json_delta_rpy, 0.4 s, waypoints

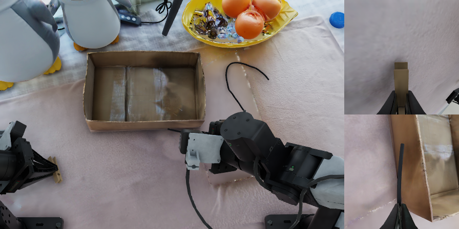R 196 -74 63, 49 50 -71, 85 -9 53, 3. L 131 247 27, 7 -64 -77, 48 -65 58, 10. Camera -2 25 709, 36 -6 -93, -1 -100 5

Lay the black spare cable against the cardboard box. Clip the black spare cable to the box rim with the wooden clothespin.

{"right": {"position": {"x": -0.2, "y": -0.2, "z": -0.2}, "rotation": {"roll": 0.0, "pitch": 0.1, "yaw": -0.1}, "grip": 0.00}, "left": {"position": {"x": 10.6, "y": 10.3, "z": 6.5}, "rotation": {"roll": -10.9, "pitch": -17.4, "yaw": -15.9}, "grip": 0.03}}
